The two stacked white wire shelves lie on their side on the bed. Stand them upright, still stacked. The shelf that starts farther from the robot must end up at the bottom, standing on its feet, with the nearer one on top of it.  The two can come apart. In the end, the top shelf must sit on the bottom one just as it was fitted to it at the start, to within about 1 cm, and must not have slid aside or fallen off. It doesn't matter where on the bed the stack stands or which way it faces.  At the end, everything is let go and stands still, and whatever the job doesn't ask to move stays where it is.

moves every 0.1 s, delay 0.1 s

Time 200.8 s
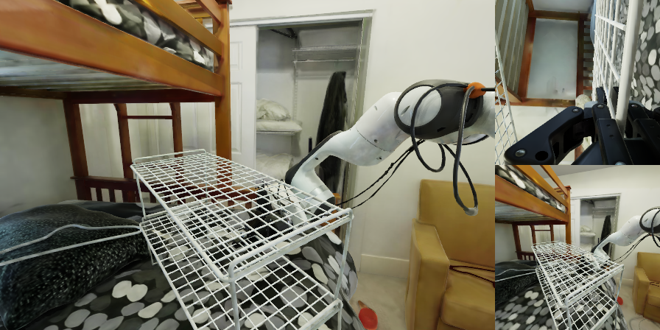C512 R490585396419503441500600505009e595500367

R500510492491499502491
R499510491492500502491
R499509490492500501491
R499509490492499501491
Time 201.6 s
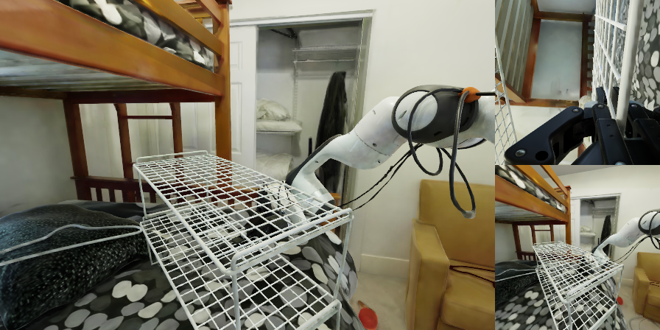C512 R490585397419500441497600503009e595502368

R501507490494499500491
R501505492496499499491
R501504495498499498491
R501504496
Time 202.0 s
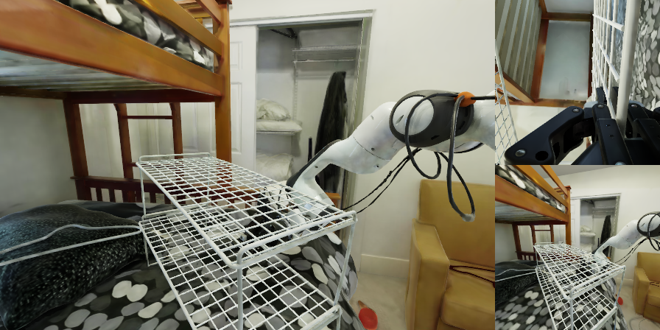C512 R490586395419495441495600499008e595504369

R501503497
R501503497
R501503497
R501503497
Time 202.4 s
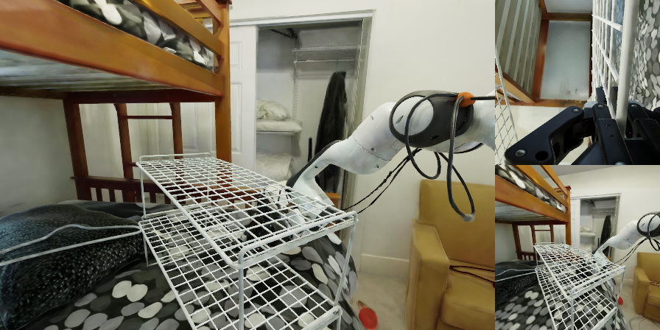C512 R490586395419495441496600498008e594504369

R501503497
R501503497
R501503498
R501503498
R501503498
R501503498
R501502498
R501502498
R501502498
R501502498
R501502499
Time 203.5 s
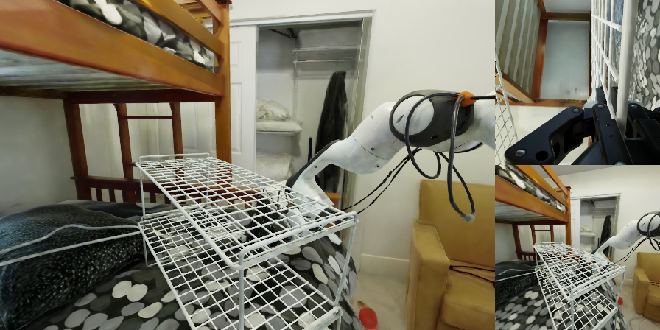C512 R490587395419496441497600497008e594504369

R502502499
R502502499
R502502500
R502502500
R501502500
R501502501
R501502501500500500540
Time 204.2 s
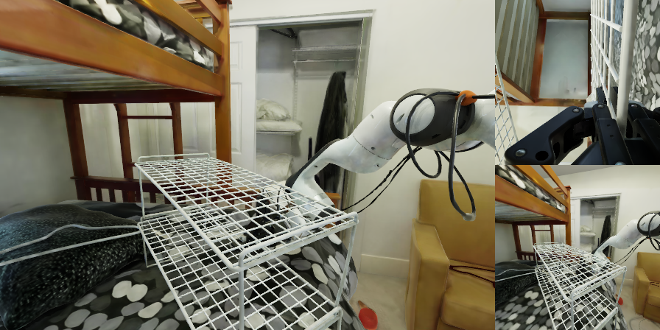C512 R490587394420497441498600498008e594503369

R501502501500500500540
R501502501500500500539
R498497507501502502529
R497495511502502502520
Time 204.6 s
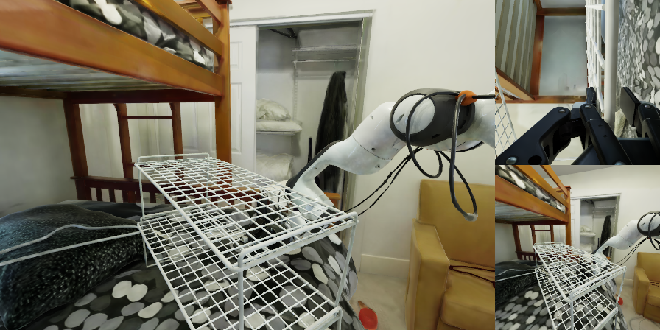C512 R491589392421497439500600496036e594503369

R496494511502502502512
R497495511502502502500
R497496509
R498498506
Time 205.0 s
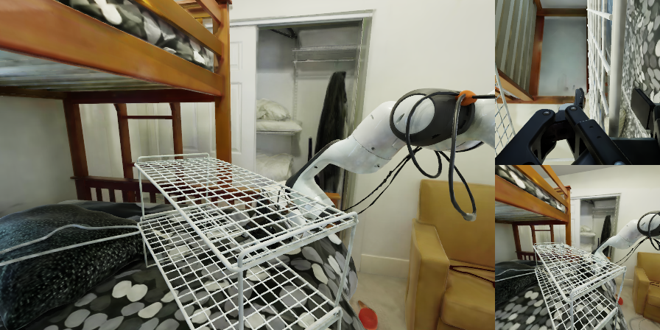C512 R491588393420498440499600498048e594503369

R498499503
hold
hold
hold
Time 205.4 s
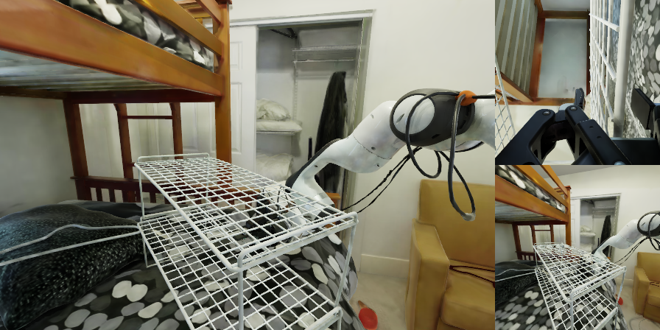C512 R490587395420497440498600498048e594503369

hold
R508502505499500500527
R515502510499500500527
R527501518499500500537
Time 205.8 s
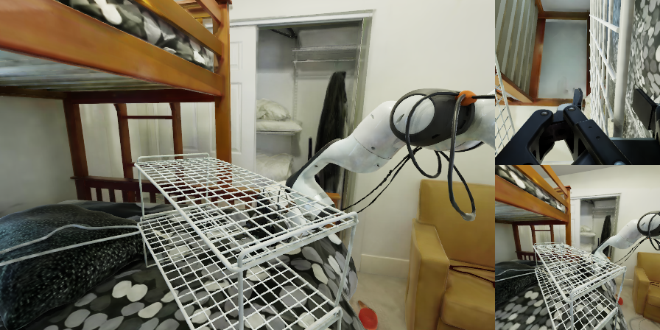C512 R491587395419498441498600498055e595503369

R536498524499499501527
R537496523499498501519
R539493524499497501510
R538491522499496501500
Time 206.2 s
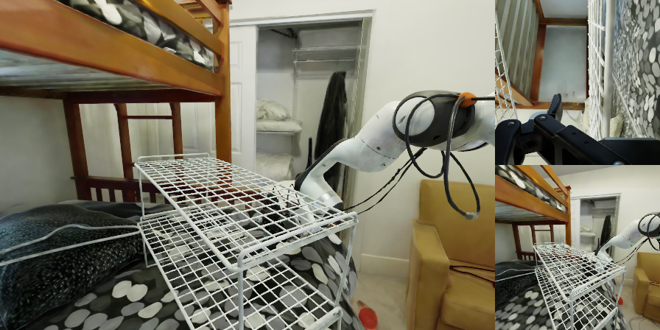C512 R500586403417497444498600499087e599504370

R534491519499496500500
R524494512499495500500
R524490511498495499500
R526485512498495499500
